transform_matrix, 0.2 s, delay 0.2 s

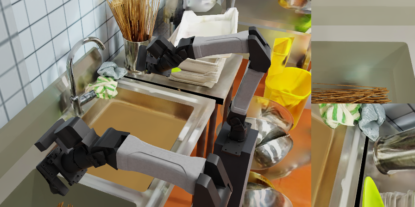R 347 -348 454, 66 -43 -61, 17 -71 68, 2. L 338 311 497, 76 1 -65, 2 -100 0, 72. Camera -166 816 1287, 33 -71 -62, -91 -42 0
right matrix: 0.732 0.172 0.659 0.347 0.557 -0.708 -0.434 -0.348 0.392 0.685 -0.614 0.454; gripper: 0.002
left matrix: 0.647 0.017 0.762 0.338 0.014 -1.000 0.011 0.311 0.762 0.003 -0.647 0.497; gripper: 0.072

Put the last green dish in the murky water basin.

right matrix: 0.623 0.233 0.747 0.401 0.655 -0.678 -0.334 -0.281 0.428 0.697 -0.575 0.352; gripper: 0.000
left matrix: 0.648 0.018 0.762 0.338 0.014 -1.000 0.011 0.311 0.762 0.003 -0.648 0.497; gripper: 0.073
